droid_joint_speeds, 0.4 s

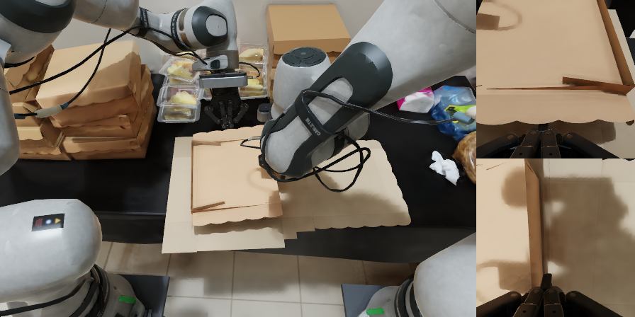R joints 17 1 19 -158 0 159 30, 313 -77 84, 0 1 -100, 10 -99 -1, 0. L joints 16 54 -44 -93 16 100 141, 469 72 67, -61 -7 -79, -10 99 -1, 0. Camera -101 -5 724, 59 5 -81, 5 -100 -3

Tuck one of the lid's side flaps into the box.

[0.00, 0.00, 0.00, 0.00, 0.00, 0.00, 0.00, 1.00, 0.01, -0.04, -0.01, -0.01, -0.03, -0.02, 0.00, 1.00]
